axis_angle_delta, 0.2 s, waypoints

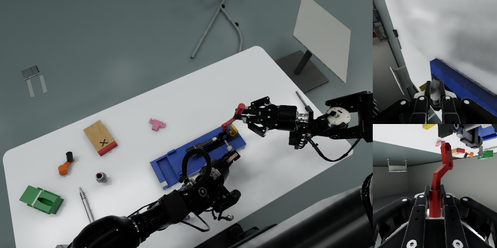R 394 -149 167, 64 73 -26, -74 67 5, 19. L 317 -93 70, 35 -74 -57, 3 62 -78, 16. Camera 136 167 847, 40 -20 -89, -45 -89 0

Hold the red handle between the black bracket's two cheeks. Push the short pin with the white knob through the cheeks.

right position: -0.2 0.2 -0.2; rotation: 0.76 0.59 -0.27 1.9; gripper: 0.0
left position: 0.0 -0.6 -0.6; rotation: -0.54 0.67 0.52 2.1; gripper: 0.0
